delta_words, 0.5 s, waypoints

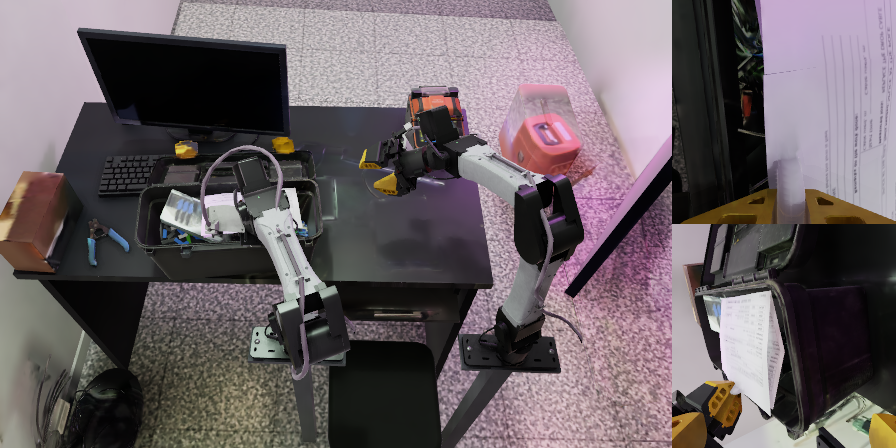R 82 935 790, -85 51 12, 50 86 -10, 65. L -182 970 668, -29 87 39, -4 -42 91, 8. Camera 1143, 0 82 57, 100 0 0

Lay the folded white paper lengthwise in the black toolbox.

R tipaway 0 open 1 L down 4 near 6 tipnear 7 close 8
